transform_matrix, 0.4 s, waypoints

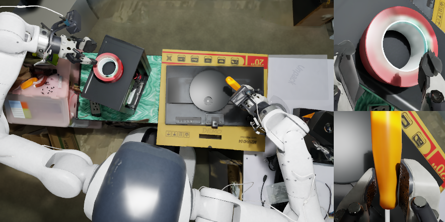R 428 -270 336, 53 51 -68, 83 -45 32, 22. L 408 291 428, 13 -80 -59, -82 -42 39, 56. Camera 236 -35 1182, 5 3 -100, 25 -97 -2
right matrix: 0.146 0.832 0.534 0.428 0.733 -0.454 0.507 -0.270 0.665 0.318 -0.676 0.336; gripper: 0.022
left matrix: 0.559 -0.820 0.127 0.408 -0.436 -0.421 -0.796 0.291 0.706 0.389 -0.592 0.428; gripper: 0.056

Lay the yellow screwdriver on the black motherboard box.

right matrix: 0.455 0.567 0.687 0.388 0.523 -0.794 0.309 -0.358 0.720 0.219 -0.658 0.299; gripper: 0.000
left matrix: 0.643 -0.676 0.359 0.368 -0.281 -0.645 -0.711 0.371 0.712 0.356 -0.605 0.367; gripper: 0.061
